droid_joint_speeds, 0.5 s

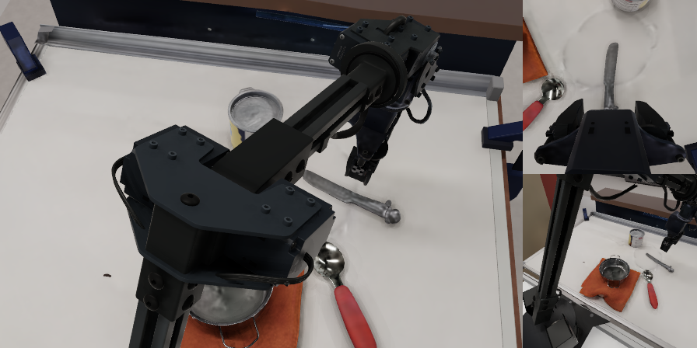R joints -25 28 -11 7 75 -102, 363 -159 94, 2 8 -100, 95 -30 0, 55. Camera -21 -105 596, 56 9 -83, 15 -99 0

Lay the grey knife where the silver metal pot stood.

[0.00, 0.00, 0.01, 0.01, -0.01, -0.01, 0.01]
